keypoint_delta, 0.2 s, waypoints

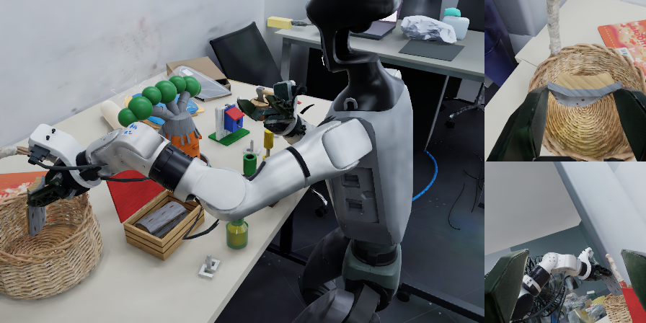R 28 354 766, -66 -66 -36, -72 40 57, 74. L -334 413 541, -86 51 5, 5 -1 100, 49. Camera 609, 0 55 84, 100 -1 0

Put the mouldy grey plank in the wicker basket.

R500500500503498497497501502 L496522499498500460502499542
